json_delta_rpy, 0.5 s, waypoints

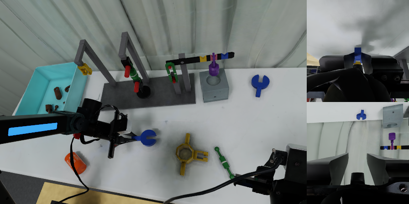R 297 -310 247, 89 -8 -46, 9 100 0, 33. L 363 109 46, 11 -68 -72, 99 17 -1, 14. Camera 165 -189 705, 45 32 -84, 20 -95 -26

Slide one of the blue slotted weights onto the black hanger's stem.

{"right": {"grip": 0.40}, "left": {"position": {"x": 81.8, "y": 66.0, "z": 28.1}, "rotation": {"roll": -1.3, "pitch": -0.8, "yaw": 36.5}, "grip": 0.00}}
